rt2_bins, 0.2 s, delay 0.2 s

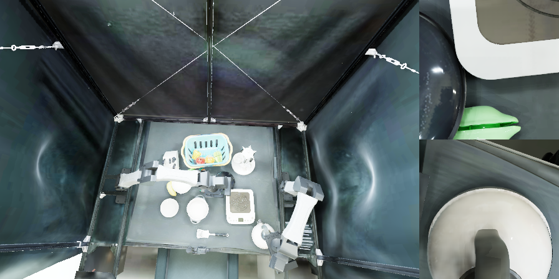R -247 -319 119, 3 0 -100, -31 95 -1, 18. L -24 -35 35, -5 -32 -95, -100 9 2, 47. Camera -268 -30 1331, 39 1 -92, 2 -100 0

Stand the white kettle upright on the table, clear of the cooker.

0 128 128 128 128 128 128 255 128 128 129 128 128 128 93
